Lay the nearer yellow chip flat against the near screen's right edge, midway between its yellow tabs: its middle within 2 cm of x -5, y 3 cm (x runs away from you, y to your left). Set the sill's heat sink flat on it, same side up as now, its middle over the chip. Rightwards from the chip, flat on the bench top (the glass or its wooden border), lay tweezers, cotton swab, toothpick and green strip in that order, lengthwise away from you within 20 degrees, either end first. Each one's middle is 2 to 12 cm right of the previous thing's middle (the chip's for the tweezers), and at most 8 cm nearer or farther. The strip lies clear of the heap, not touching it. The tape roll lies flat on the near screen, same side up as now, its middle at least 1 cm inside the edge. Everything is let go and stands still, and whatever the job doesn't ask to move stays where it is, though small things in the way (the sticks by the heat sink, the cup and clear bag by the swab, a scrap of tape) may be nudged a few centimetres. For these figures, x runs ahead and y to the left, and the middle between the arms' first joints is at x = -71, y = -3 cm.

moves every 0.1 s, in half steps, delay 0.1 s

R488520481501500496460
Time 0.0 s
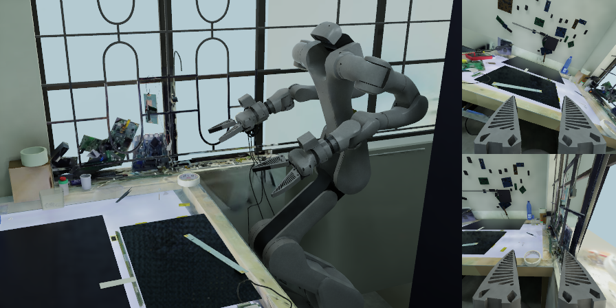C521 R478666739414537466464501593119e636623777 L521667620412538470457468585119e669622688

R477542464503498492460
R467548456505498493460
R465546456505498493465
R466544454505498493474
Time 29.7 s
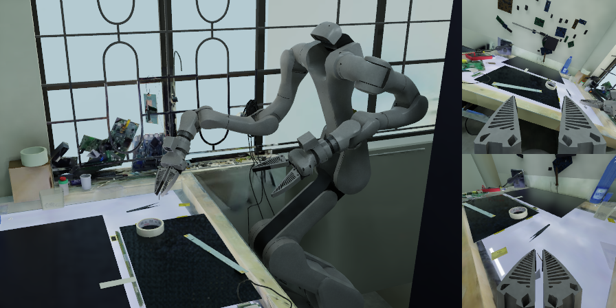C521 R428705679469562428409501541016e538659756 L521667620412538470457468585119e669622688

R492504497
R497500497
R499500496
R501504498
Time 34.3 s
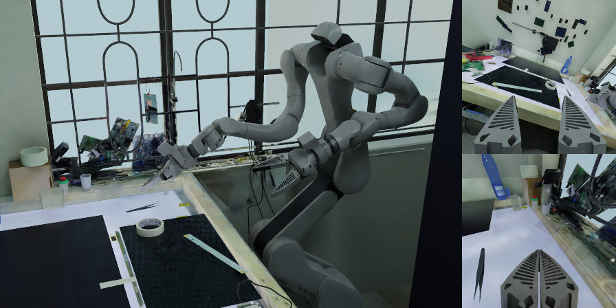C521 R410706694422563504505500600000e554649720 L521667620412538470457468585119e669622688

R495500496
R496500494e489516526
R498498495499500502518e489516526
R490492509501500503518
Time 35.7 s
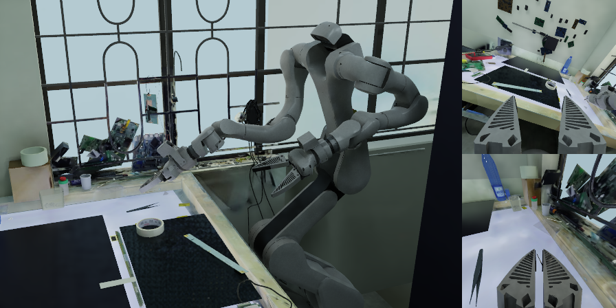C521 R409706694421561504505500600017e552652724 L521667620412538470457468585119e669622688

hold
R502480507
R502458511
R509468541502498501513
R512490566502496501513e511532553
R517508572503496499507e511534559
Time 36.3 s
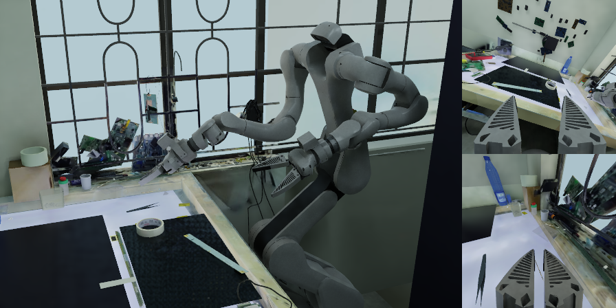C521 R409699697420560502503502600025e553653726 L521667620412538470457468585119e669622688

R514510579
R515514582503498499500
R516516574502496501500
R517516576
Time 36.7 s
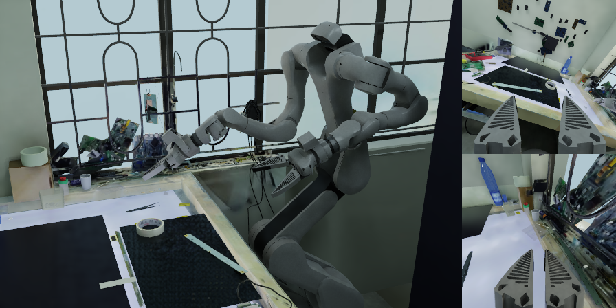C521 R411699711420560500501501600029e555659737 L521667620412538470457468585119e669622688

R519514577503496499500
R517514570e516518557
R514512545
R510512542503498499500
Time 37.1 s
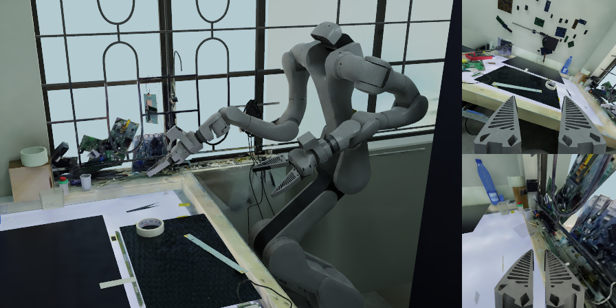C521 R413700723419559498498501600029e558662747 L521667620412538470457468585119e669622688

R510510544
R512512543
R512510532503498499500
R510510527
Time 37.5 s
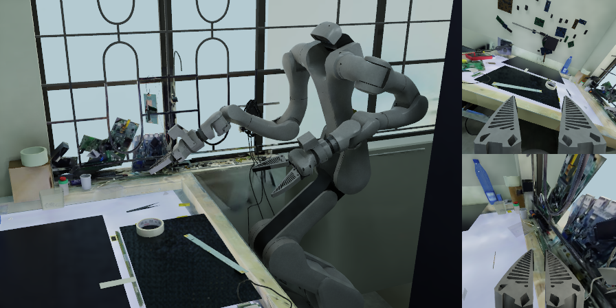C521 R414700729419559497497501600029e559663752 L521667620412538470457468585119e669622688

R508510524
R508510520
R508508518
R508508518
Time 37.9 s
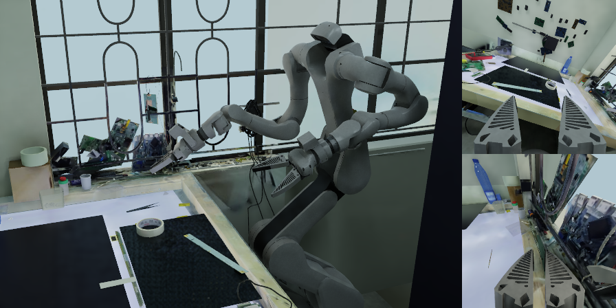C521 R415700732419558497496501600029e560664754 L521667620412538470457468585119e669622688

R508510518
R508510518
R505508515
R505508510
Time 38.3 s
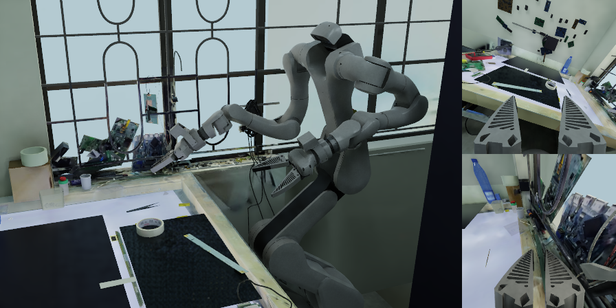C521 R415700734419558497496500600029e561664756 L521667620412538470457468585119e669622688

R506508508e505502510
R506508506
R505506510
R506506508
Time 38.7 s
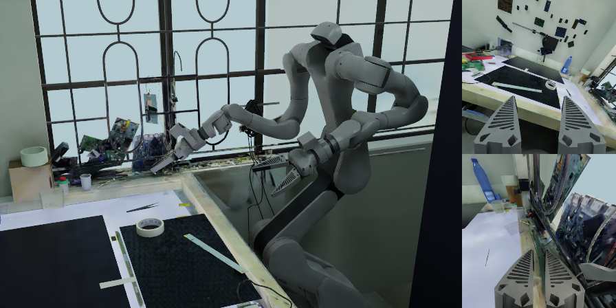C521 R415700734419559496496501600029e561664757 L521667620412538470457468585119e669622688

R504506508
R502504507
R501502504
hold
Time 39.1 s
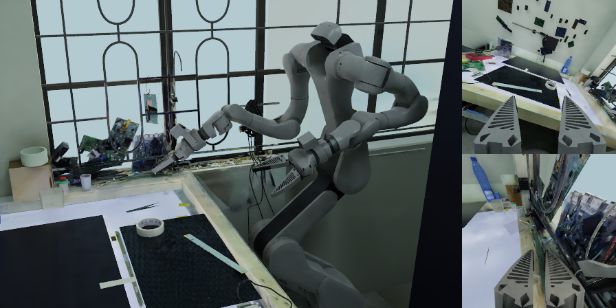C521 R416701735419559497496500600029e561664757 L521667620412538470457468585119e669622688

hold
hold
R483506500499496502500
R469510497
R461504497499496502500
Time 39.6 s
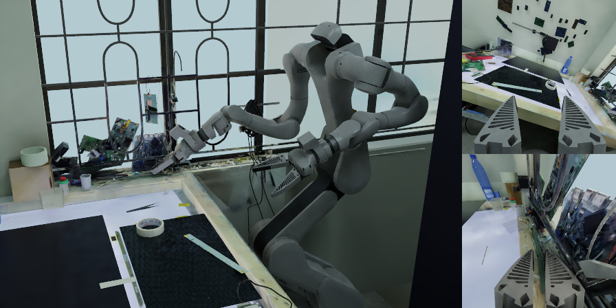C521 R415702735420559496495500600029e561664758 L521667620412538470457468585119e669622688

R465496492
R477492494
R485496495
R487502493
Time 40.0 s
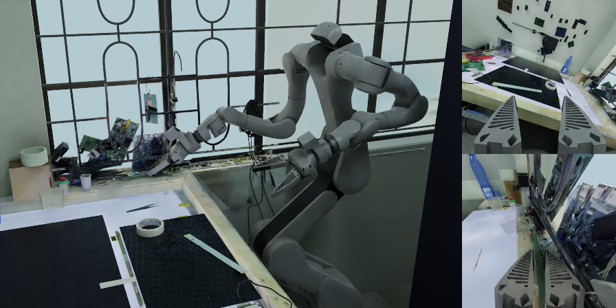C521 R410705735420560495494500600029e556664759 L521667620412538470457468585119e669622688

R489502494
R494500494
R496500492
R498500493
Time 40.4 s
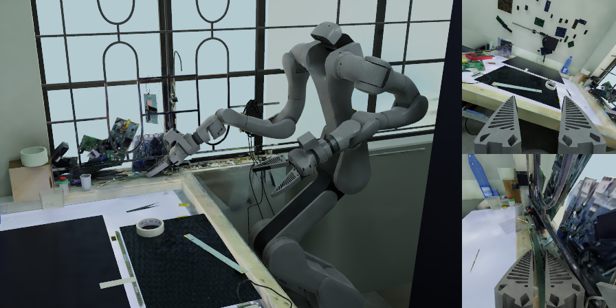C521 R409706736420559495494500600029e556664759 L521667620412538470457468585119e669622688

R502504494
R502506494
R502506494
R504506495
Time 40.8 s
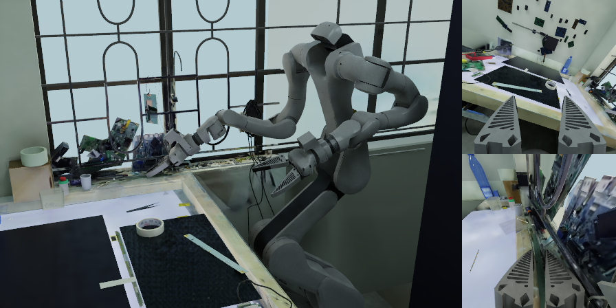C521 R409707735419558495494500600029e557664759 L521667620412538470457468585119e669622688

R504506495
R504506495
R505506493
R505506493
R504506495
R504506495
R505506493
R506506494501498498495
R508508494501498498495
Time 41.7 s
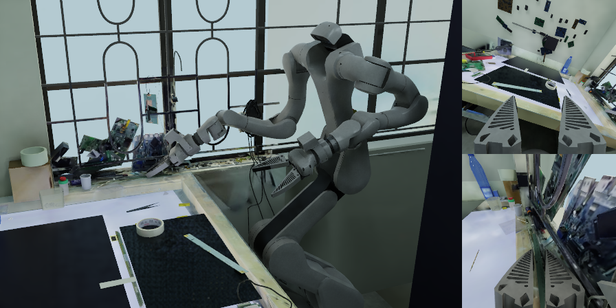C521 R409707735419558495494500600028e557664759 L521667620412538470457468585119e669622688

R506508494501498498494
R506508496500498500494
R505508498500498500494
R504506499501500498494
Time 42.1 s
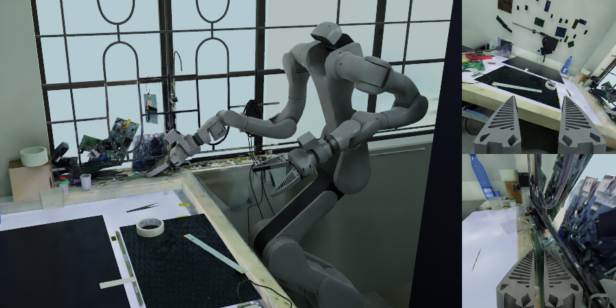C521 R410707735419558494493500600019e557664760 L521667620412538470457468585119e669622688

R504506499501500498494
R504506501501500498494
R504506501501500498495
R504506501501500498495
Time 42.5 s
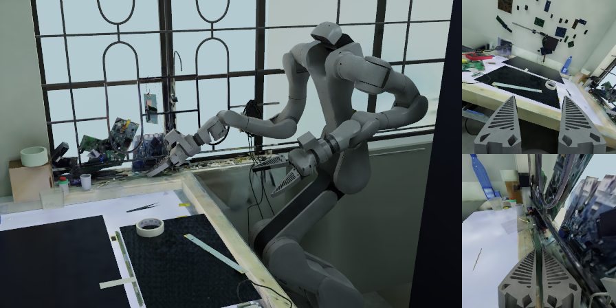C521 R410707734419558494493501600011e558664760 L521667620412538470457468585119e669622688

R503506503
R501506503
R501506503
R502496505
R500484506
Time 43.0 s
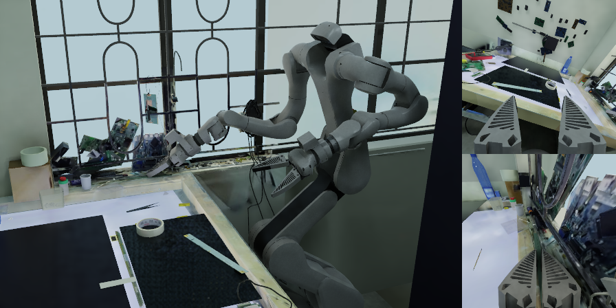C521 R410707735419558494493500600010e558664760 L521667620412538470457468585119e669622688

R499472502
R496458494
R494468494
R494482494
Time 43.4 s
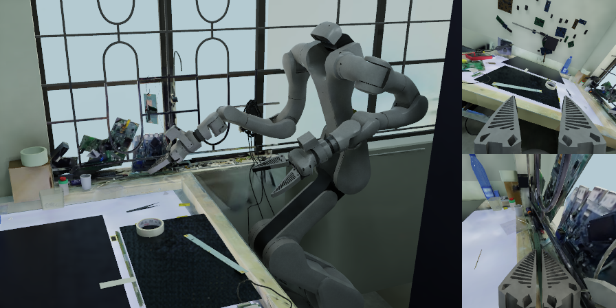C521 R411703736420559495494499600010e557664759 L521667620412538470457468585119e669622688

R494490492
R494488492
R496490492
R498492495
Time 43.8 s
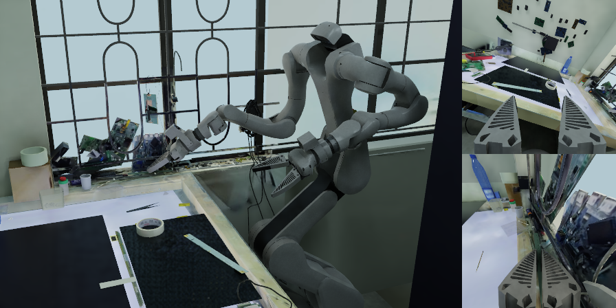C521 R410702736419559495493500600010e556664759 L521667620412538470457468585119e669622688

R497496497
R498496499
hold
hold
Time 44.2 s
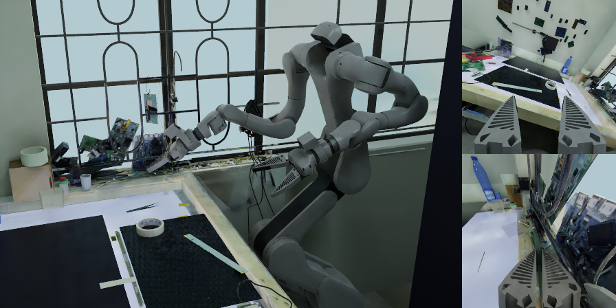C521 R410701735419559494493500600010e556664759 L521667620412538470457468585119e669622688

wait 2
R506500470500492500500
R515498440500486500500
R517498434500484500500
R517498440500484500500
R516500444500484500500
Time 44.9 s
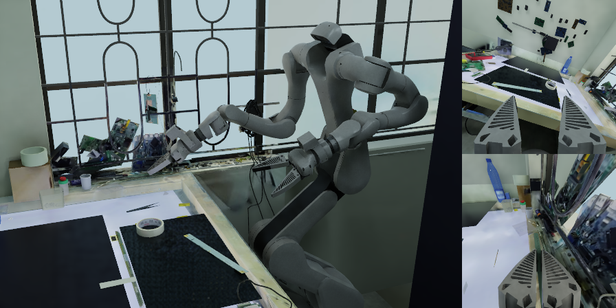C521 R412701726420559488485500599010e556664759 L521667620412538470457468585119e669622688

R514500448500486500500
R510500459500490500500
R505500474500494500500
R505508480
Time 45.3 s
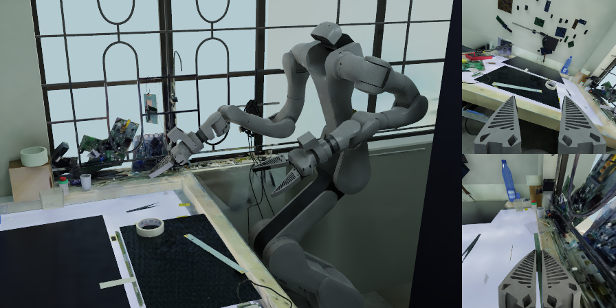C521 R415701717421558482478500597010e556664760 L521667620412538470457468585119e669622688

R507516481501496498500
R504514484
R500510487502496501500
R500506489
